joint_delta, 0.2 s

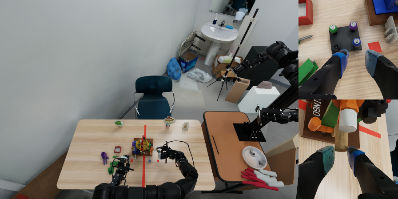R joints 37 41 -69 50 -12 10 41, 350 -128 97, 45 74 -50, 76 -4 64, 15. L joints 13 -21 22 85 -18 11 14, 278 126 42, 75 -13 -65, -18 -98 0, 22. Camera -68 -62 1273, 62 0 -78, -1 -100 -1

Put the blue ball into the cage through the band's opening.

R500500500500500500500485 L471514506460499492490501
